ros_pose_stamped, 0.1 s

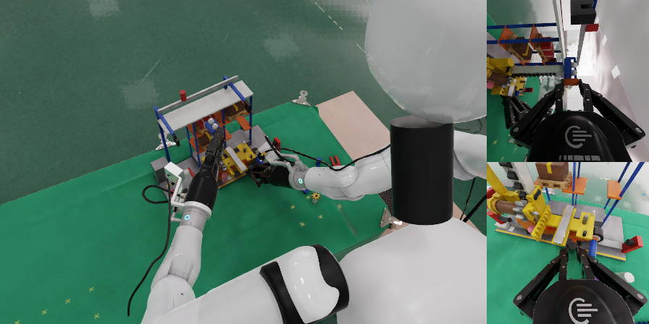R 555 8 48, 71 29 -64, 38 -93 0, 18. L 551 106 286, 80 -60 0, -1 -2 100, 35. Camera -133 351 1196, 52 -24 -82, -42 -91 0
right_pose: {position: {x: 0.5553, y: 0.0081, z: 0.0475}, orientation: {x: -0.888, y: -0.173, z: -0.417, w: 0.082}}
right_gripper: {position: 0.0183}
left_pose: {position: {x: 0.5514, y: 0.1059, z: 0.2861}, orientation: {x: 0.637, y: 0.309, z: 0.322, w: 0.629}}
left_gripper: {position: 0.0355}

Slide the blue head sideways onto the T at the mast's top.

right_pose: {position: {x: 0.5553, y: 0.0082, z: 0.0476}, orientation: {x: -0.888, y: -0.173, z: -0.417, w: 0.081}}
right_gripper: {position: 0.0119}
left_pose: {position: {x: 0.5512, y: 0.0972, z: 0.2862}, orientation: {x: 0.642, y: 0.306, z: 0.315, w: 0.628}}
left_gripper: {position: 0.0000}
